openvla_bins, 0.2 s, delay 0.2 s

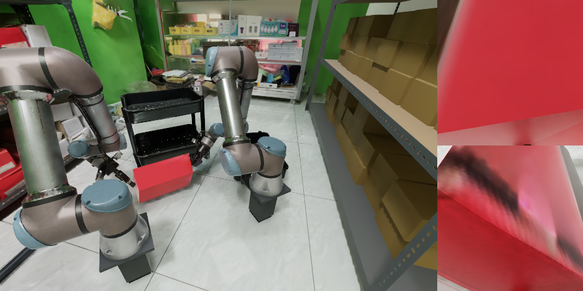R -174 141 1152, -54 82 -19, -51 -14 85, 0. L -442 202 996, 72 66 20, 45 -24 -86, 0. Camera 835, 0 -85 -53

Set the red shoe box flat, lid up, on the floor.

129 125 132 150 122 138 1 130 128 132 150 122 138 1
